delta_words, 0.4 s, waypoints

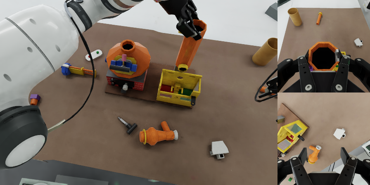R 375 462 192, -23 97 12, 49 22 -85, 75. L 198 424 447, 69 70 -17, -22 -2 -98, 59. Camera 763, 1 89 46, 100 -1 0

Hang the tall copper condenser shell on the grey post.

R open 1 L down 5 tipaway 0 close 40
